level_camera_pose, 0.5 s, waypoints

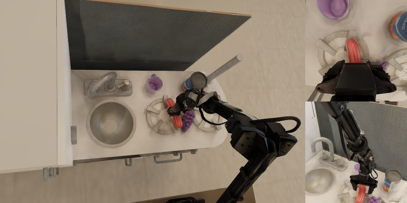R 298 709 182, 0 100 0, 94 0 35, 46. Camera 765, 28 92 27, 96 -29 0
R575677296500600500594500535046

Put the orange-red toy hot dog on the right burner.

R574682296500600500593500536046
